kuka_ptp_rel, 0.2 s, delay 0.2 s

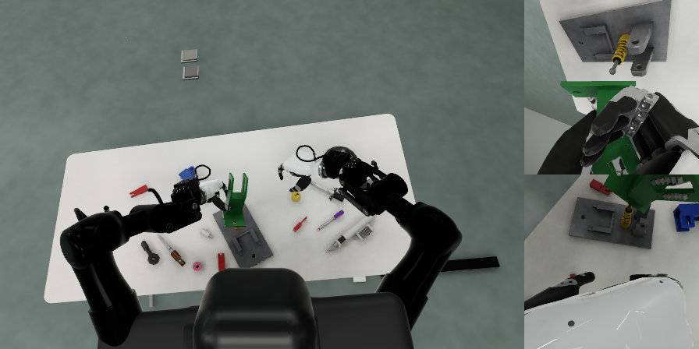R joints 82 -40 -6 76 -74 17 15, 444 -116 213, -30 49 -82, 83 56 3, 39, tips -36 116 223, -30 170 204, -40 120 159, -60 125 150, -80 130 142. L joints -113 20 37 -93 8 4 29, 406 64 181, -17 -63 -76, 94 13 -32, 35, tips 36 118 224, 31 170 207, 41 123 159, 61 128 151, 82 135 145. Camera 22 -29 1224, 41 -1 -91, -6 -100 -2

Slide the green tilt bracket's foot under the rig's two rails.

R: PTP_REL {A1 -2.88, A2 1.53, A3 2.35, A4 0.59, A5 3.27, A6 -1.40, A7 -3.25}
R: GRIP(42.6)
L: PTP_REL {A1 -0.06, A2 0.02, A3 -0.05, A4 0.04, A5 -0.03, A6 -0.05, A7 0.00}
L: GRIP(0.0)
